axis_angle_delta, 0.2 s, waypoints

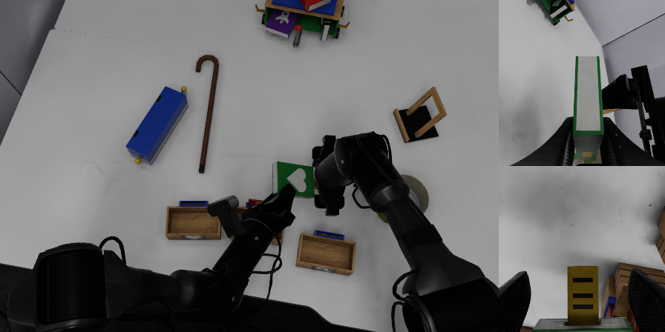R 356 -117 124, 13 15 -98, -97 -18 -16, 66. L 309 -49 161, 91 -36 -20, -2 -53 85, 18. Camera 30 -37 944, 38 7 -92, 19 -98 0

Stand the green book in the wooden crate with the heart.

right position: -0.1 -0.1 -0.1; rotation: -0.40 0.62 0.68 0.6; gripper: 6.8
left position: 0.0 0.0 0.0; rotation: -0.97 0.05 0.26 0.5; gripper: 0.0
